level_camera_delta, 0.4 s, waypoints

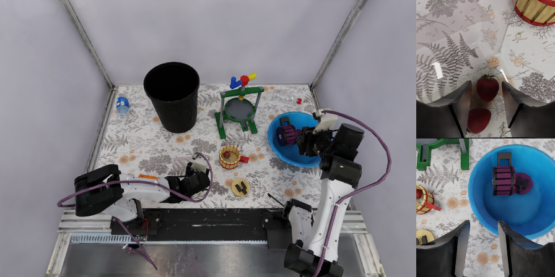R 334 685 402, -14 51 85, 99 0 17, 39. L -43 919 359, 29 60 75, 93 1 -37, 41. Camera 961, -1 86 51, 100 1 0

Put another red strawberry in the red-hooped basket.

R500500500500500500501 L494520499499501500499
